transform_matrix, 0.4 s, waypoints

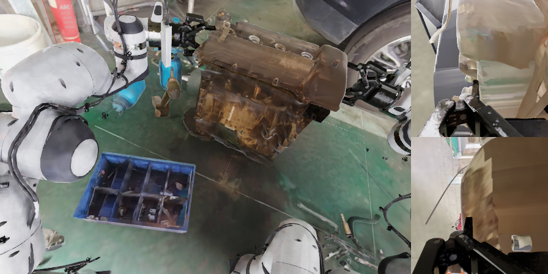R 519 -545 564, 62 79 1, 1 1 -100, 85. L 698 -135 559, 3 -100 -3, 0 3 -100, 68. Camera 3 0 920, 58 -16 -80, -9 -99 14
right matrix: 0.788 0.006 0.616 0.519 -0.616 0.011 0.788 -0.545 -0.002 -1.000 0.013 0.564; gripper: 0.085
left matrix: -0.999 0.003 0.032 0.698 -0.031 0.027 -0.999 -0.135 -0.003 -1.000 -0.027 0.559; gripper: 0.068

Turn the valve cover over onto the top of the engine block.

right matrix: 0.774 0.019 0.633 0.519 -0.633 0.032 0.773 -0.545 -0.005 -0.999 0.037 0.554; gripper: 0.052
left matrix: -1.000 0.017 0.007 0.707 -0.006 0.035 -0.999 -0.143 -0.017 -0.999 -0.035 0.564; gripper: 0.044
